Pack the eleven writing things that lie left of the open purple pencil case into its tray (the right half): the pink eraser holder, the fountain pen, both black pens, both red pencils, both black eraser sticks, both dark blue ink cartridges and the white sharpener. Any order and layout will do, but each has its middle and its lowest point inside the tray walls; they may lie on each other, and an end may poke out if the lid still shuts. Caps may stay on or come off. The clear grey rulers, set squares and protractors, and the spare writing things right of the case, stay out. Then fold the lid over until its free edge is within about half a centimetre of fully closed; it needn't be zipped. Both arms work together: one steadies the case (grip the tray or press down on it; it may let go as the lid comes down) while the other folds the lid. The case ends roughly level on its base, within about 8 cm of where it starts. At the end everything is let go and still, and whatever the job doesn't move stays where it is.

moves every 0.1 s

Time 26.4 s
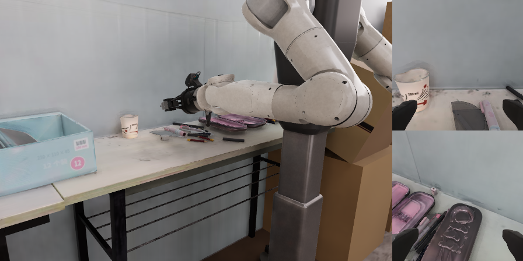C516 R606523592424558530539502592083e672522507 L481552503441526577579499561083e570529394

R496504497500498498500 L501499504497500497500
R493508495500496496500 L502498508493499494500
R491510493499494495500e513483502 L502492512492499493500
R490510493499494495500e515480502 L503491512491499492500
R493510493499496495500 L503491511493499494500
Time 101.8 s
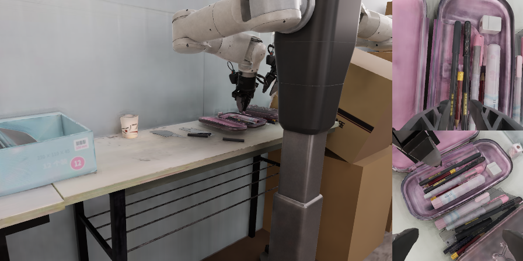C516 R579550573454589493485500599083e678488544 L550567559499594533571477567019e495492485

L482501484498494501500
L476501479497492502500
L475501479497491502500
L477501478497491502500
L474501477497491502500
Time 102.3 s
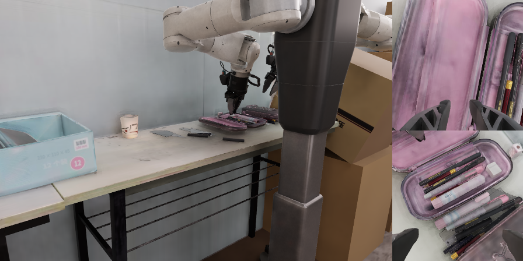C516 R579550573454589493485500599083e678488544 L538567548491596528560483578020e489491478

L476501478497492502500
L476501478497492502500e489489486
L475501477497491502500e489487485
L475500480498491502500
L475502478497491502500
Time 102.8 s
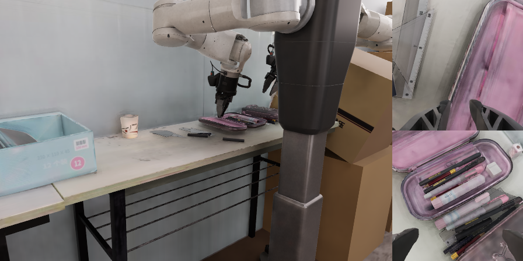C516 R579550573454589493485500599083e678488544 L525568536484597520547489588020e483487469

L474503477497491502500
L476503478497491502500
L476504478497491502500
L476506479497492502500e494492486
L479506482497493502500e495491489
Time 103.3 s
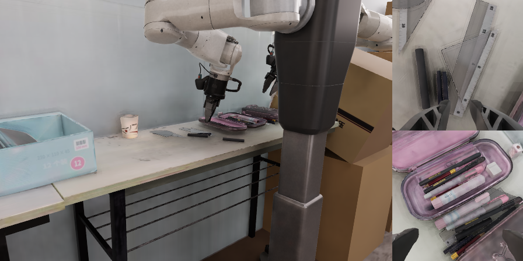C516 R579550573454589493485500599083e678488544 L512570524478597512532496594020e479485460

L485503489499495502500
L489504491499496501500
L489504491499496501500
L490504492499496501500
L492504494
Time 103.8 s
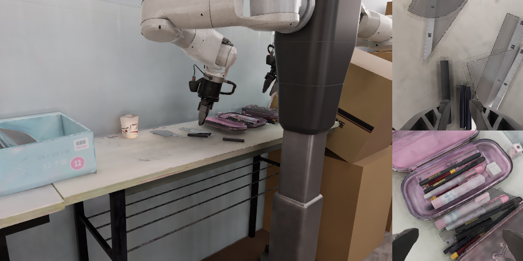C516 R579550573454589493485500599083e678488544 L506572520476597508526499597020e478484456

L493503495499498501500
L495503495e499494499
L494503495499498500500e499494499
L494502497
L494503497500498501500
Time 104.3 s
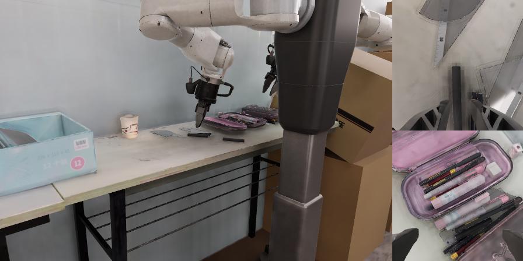C516 R579550573454589493485500599083e678488544 L504573517475597506523500597020e478482455

L496502498
L498501500
hold
hold
L499509500
L499518500501498500500
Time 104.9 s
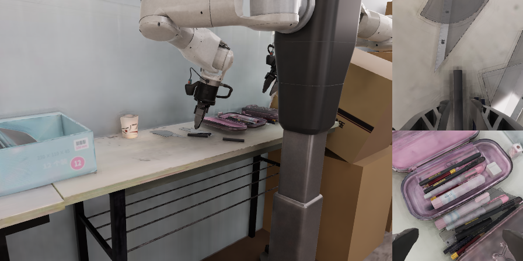C516 R579550573454589493485500599083e678488544 L503576517475597506521500598020e478483455

L500520499
L500517500
L500512500
L500508500
L500504501500500500487
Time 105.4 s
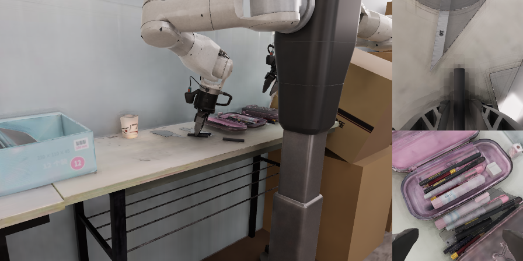C516 R579550573454589493485500599083e678488544 L503582517475597506520500598016e478487456

L500502500500500500487
L500501500500500500495
hold
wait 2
L500495500
L501489500
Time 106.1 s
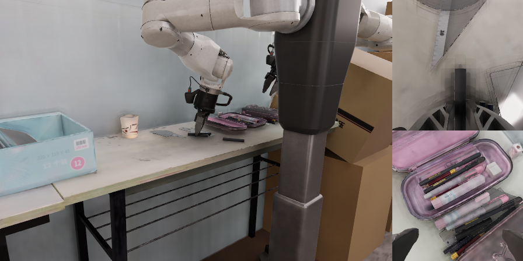C516 R579550573454589493485500599083e678488544 L503581517475597505520500598010e478486456

L500476501
L500468501
L500479502
L500493501
hold
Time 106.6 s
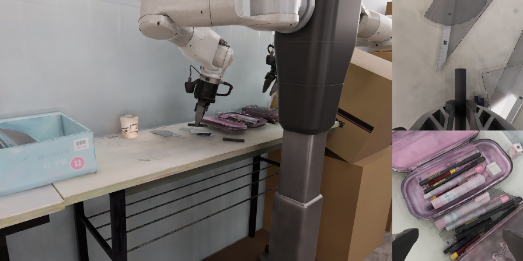C516 R579550573454589493485500599083e678488544 L503573517475597506520500598010e478482455

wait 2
L511495509501504499500
L521490518502508499500
L526489523504510498500
L526491523504511498500
L527492524504511498500
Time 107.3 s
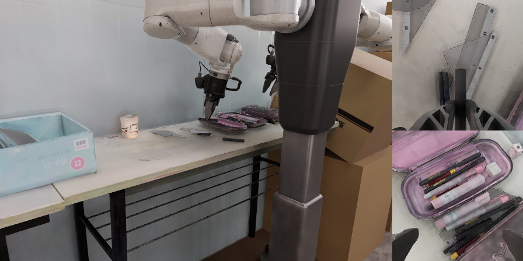C516 R579550573454589493485500599083e678488544 L514568526479597514535495593010e479482462

L519494517503507498500
L518497517502506498500
L524498522503509498500
L529498524504511498500
L519499517503507499500
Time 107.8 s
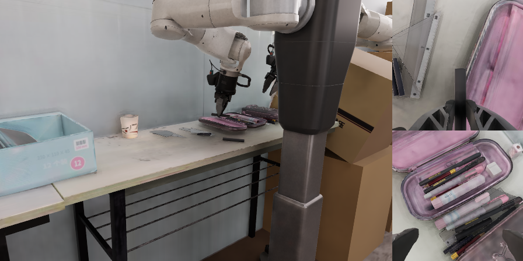C516 R579550573454589493485500599083e678488544 L526567536485596521549489586010e483482470

L519500517503507498500e507510511
L524500522503509498500e509512514
L528501524503510497500
L519500517503507498500
L518500517503507499500
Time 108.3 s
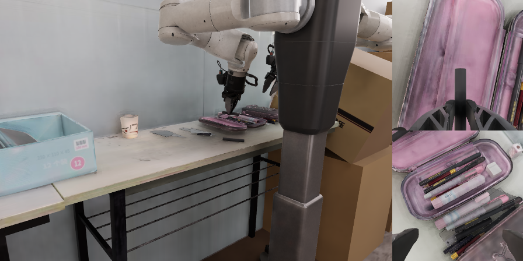C516 R579550573454589493485500599083e678488544 L537567546491596528561483577010e487486477

L525500522503509498500
L528500524504510497500
L518500517503507498500
L519503517503507498500e510511509
L525505522504510498500e513514512
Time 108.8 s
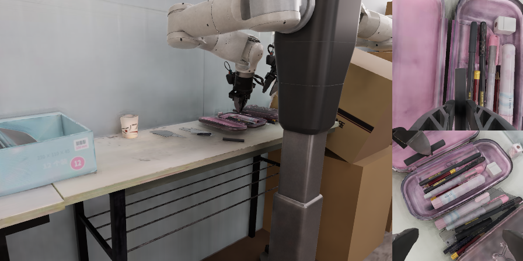C516 R579550573454589493485500599083e678488544 L549567556500594534572476565010e493489483

L523505518503508498500
L514513513501503499500
L512524511
L508524506
L504516504
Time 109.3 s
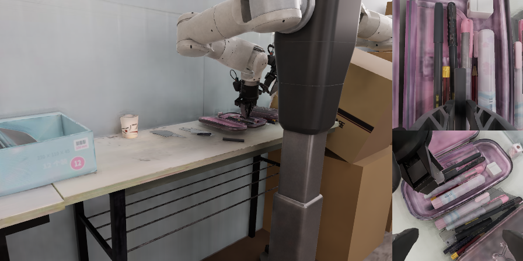C516 R579550573454589493485500599083e678488544 L556575562503593536575475561010e499494488

L502509503500500500507e503510500
L502505501500500500507e502508498
L500499500500500499505
L499496500
L495478496
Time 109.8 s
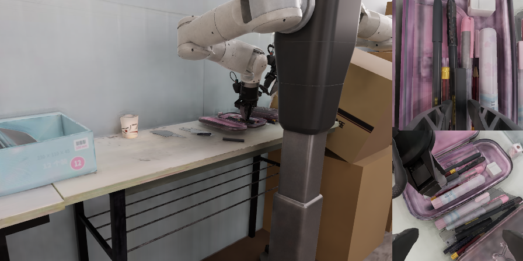C516 R579550573454589493485500599083e678488544 L555575562503594535575474561016e499496488

L491461493
L494472497
L500492499
hold
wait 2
L496501485499495502500
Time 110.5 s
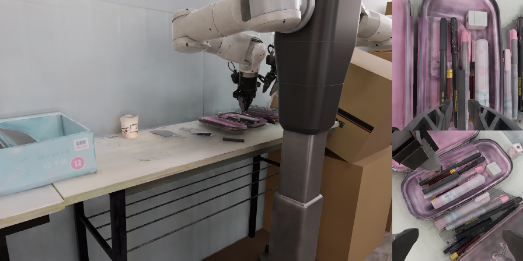C516 R579550573454589493485500599083e678488544 L553567559502593535574475562016e495492485

L491502471497491503500
L494501476497494502500
L493500476497493501500
L490500470497490502500
L491501468497491502500
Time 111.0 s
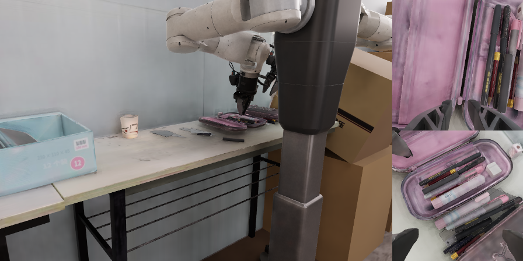C516 R579550573454589493485500599083e678488544 L548567544493595529564481575016e491491481

L492501469497492502500e492488494
L490501467497490503500e493484495
L489500470497491503500
L490502468496491503500
L490502467496490503500
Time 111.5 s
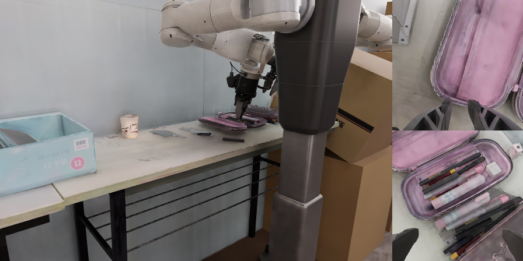C516 R579550573454589493485500599083e678488544 L543568527484597520549490586016e487487477

L491502469497491502500e495487495
L490503470497491502500e495486495
L489504472497491503500
L492506474497492502500
L495504483499495502500
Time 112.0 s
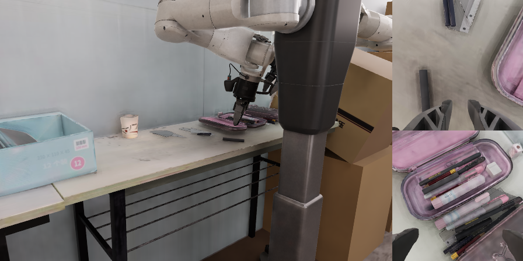C516 R579550573454589493485500599083e678488544 L538570513478597512535496593016e485483474

L496504487499497501500
L495504488499497501500
L496504489499496501500e499495499
L497504490499497501500e500495501
L497503494
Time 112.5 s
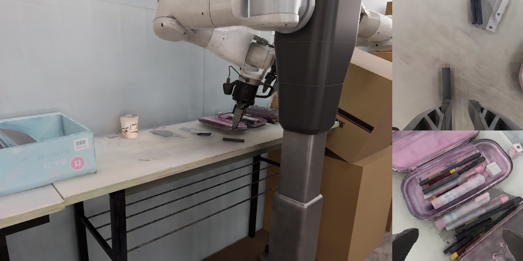C516 R579550573454589493485500599083e678488544 L536572507476597508530499595016e484482473

L498503494500498500500
L498502495
L498503494499498501500
L498503494
L499502497
